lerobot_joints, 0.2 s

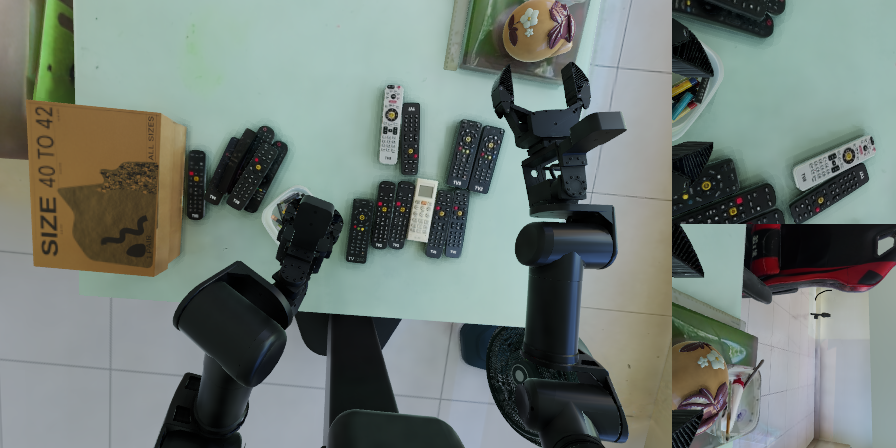R joints 0 -10 3 -90 -9 10 5, 582 -229 175, 95 14 -28, 14 -99 -1, 105. L joints 23 10 -10 -146 26 89 22, 268 142 131, 44 -11 -89, -25 -97 -1, 59. Camera 330 112 788, -13 -2 -99, 10 -100 0
{"right_j1.pos": 0.1, "right_j2.pos": -9.8, "right_j3.pos": 3.4, "right_j4.pos": -90.4, "right_j5.pos": -9.0, "right_j6.pos": 10.4, "right_j7.pos": 4.8, "right_grip.pos": 100, "left_j1.pos": 23.1, "left_j2.pos": 10.1, "left_j3.pos": -9.7, "left_j4.pos": -145.6, "left_j5.pos": 25.5, "left_j6.pos": 89.0, "left_j7.pos": 22.0, "left_grip.pos": 56}

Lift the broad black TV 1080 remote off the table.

{"right_j1.pos": 0.1, "right_j2.pos": -9.8, "right_j3.pos": 3.4, "right_j4.pos": -90.4, "right_j5.pos": -9.0, "right_j6.pos": 10.4, "right_j7.pos": 4.8, "right_grip.pos": 100, "left_j1.pos": 26.4, "left_j2.pos": 6.1, "left_j3.pos": -10.4, "left_j4.pos": -142.5, "left_j5.pos": 43.4, "left_j6.pos": 89.4, "left_j7.pos": 43.9, "left_grip.pos": 55}
